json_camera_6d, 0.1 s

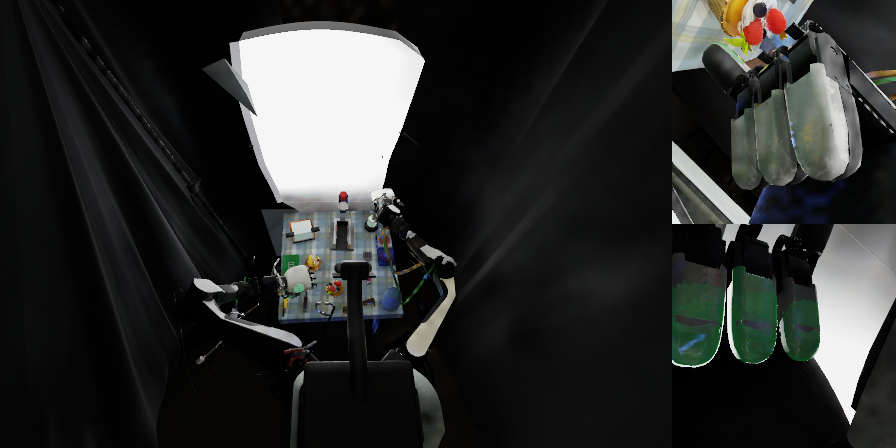R 181 -44 1397, -49 42 76, -13 83 -54, 39, tips 49 109 69, 59 52 81, 27 85 -5, 45 78 -12, 57 80 -32. L -125 258 1228, 30 74 60, 92 -39 2, 31, tips 37 -101 73, 40 -48 80, 18 -76 6, 34 -76 -8, 48 -75 -21. Camera 1256, 0 -55 -84
{"right": {"position": [0.181, -0.044, 1.397], "rotation": [0.861, 0.369, 0.349, -0.135, 0.829, -0.543], "gripper": 0.039, "thumb": [0.049, 0.109, 0.069], "index": [0.059, 0.052, 0.081], "middle": [0.027, 0.085, -0.005], "ring": [0.045, 0.078, -0.012], "little": [0.057, 0.080, -0.032]}, "left": {"position": [-0.125, 0.258, 1.228], "rotation": [-0.253, -0.550, 0.796, 0.919, -0.394, 0.020], "gripper": 0.031, "thumb": [0.037, -0.101, 0.073], "index": [0.040, -0.048, 0.080], "middle": [0.018, -0.076, 0.006], "ring": [0.034, -0.076, -0.008], "little": [0.048, -0.075, -0.021]}}

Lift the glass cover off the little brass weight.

{"right": {"position": [0.180, -0.044, 1.397], "rotation": [0.861, 0.372, 0.348, -0.137, 0.827, -0.545], "gripper": 0.036, "thumb": [0.049, 0.110, 0.069], "index": [0.059, 0.051, 0.082], "middle": [0.027, 0.085, -0.005], "ring": [0.045, 0.078, -0.012], "little": [0.057, 0.080, -0.032]}, "left": {"position": [-0.124, 0.271, 1.228], "rotation": [-0.166, -0.641, 0.749, 0.966, -0.258, -0.006], "gripper": 0.028, "thumb": [0.037, -0.101, 0.073], "index": [0.040, -0.048, 0.080], "middle": [0.018, -0.076, 0.006], "ring": [0.034, -0.076, -0.008], "little": [0.048, -0.075, -0.021]}}
